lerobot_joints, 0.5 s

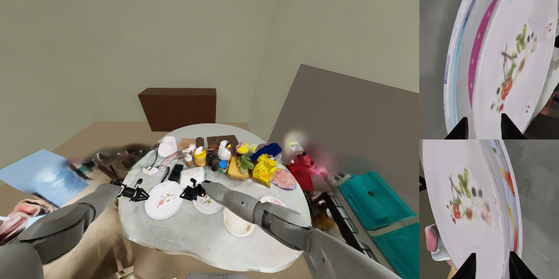R joints -40 -8 77 55 -116 -35 -6, 519 249 58, -1 81 -59, 0 -59 -81, 25. L joints 46 48 -89 -26 67 42 85, 513 491 56, 0 -81 -58, 0 -58 81, 25. Torso joints -143. Base. Camera 155 59 880, 77 0 -64, 1 -100 0
{"right_j1.pos": -39.7, "right_j2.pos": -7.7, "right_j3.pos": 77.5, "right_j4.pos": 55.0, "right_j5.pos": -116.4, "right_j6.pos": -35.3, "right_j7.pos": -5.9, "right_grip.pos": 28, "left_j1.pos": 45.9, "left_j2.pos": 47.9, "left_j3.pos": -89.0, "left_j4.pos": -26.1, "left_j5.pos": 67.1, "left_j6.pos": 42.1, "left_j7.pos": 84.8, "left_grip.pos": 28, "t1.pos": -142.6, "forward.pos": 0.0, "left.pos": 0.0, "turn_left.pos": 0.0}

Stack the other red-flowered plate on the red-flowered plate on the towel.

{"right_j1.pos": -39.7, "right_j2.pos": -6.5, "right_j3.pos": 77.8, "right_j4.pos": 53.2, "right_j5.pos": -116.0, "right_j6.pos": -35.2, "right_j7.pos": -5.1, "right_grip.pos": 28, "left_j1.pos": 45.4, "left_j2.pos": 47.7, "left_j3.pos": -88.5, "left_j4.pos": -27.4, "left_j5.pos": 67.9, "left_j6.pos": 42.4, "left_j7.pos": 83.2, "left_grip.pos": 28, "t1.pos": -142.6, "forward.pos": 0.0, "left.pos": 0.0, "turn_left.pos": 0.0}
